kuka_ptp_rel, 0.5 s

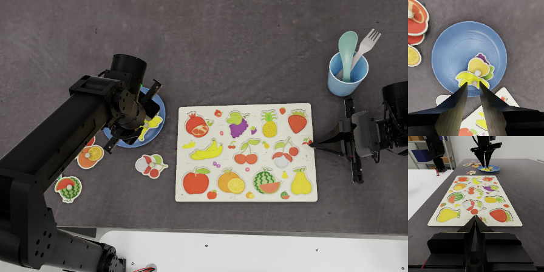R joints 8 107 42 -14 -65 -77, 264 -112 28, -3 91 -41, 100 3 -1, 0. L joints -12 93 57 -43 -5 -64, 309 253 42, 20 4 -98, 79 -60 13, 23. Camera -3 1 842, 33 14 -93, 4 -99 -13

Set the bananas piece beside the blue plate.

L: PTP_REL {A1 0.15, A2 1.23, A3 -0.65, A4 1.83, A5 0.08, A6 -0.08}
L: GRIP(17.7)
